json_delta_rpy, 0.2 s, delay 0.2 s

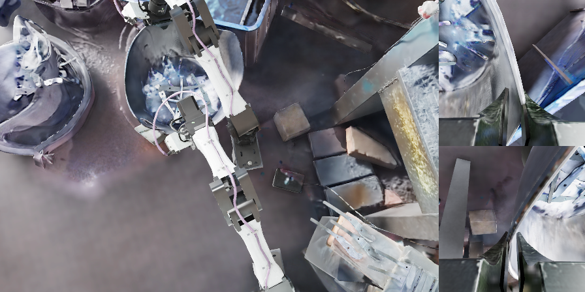R -112 300 357, -6 17 -98, -34 92 18, 9. L -200 690 388, -33 -12 -94, -26 96 -3, 13. Camera -121 0 1571, 3 19 -98, 98 -18 0

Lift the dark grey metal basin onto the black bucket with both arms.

{"right": {"position": {"x": -0.1, "y": -0.2, "z": -0.4}, "grip": 0.00}, "left": {"position": {"x": -0.4, "y": -0.1, "z": 0.1}, "grip": 0.00}}
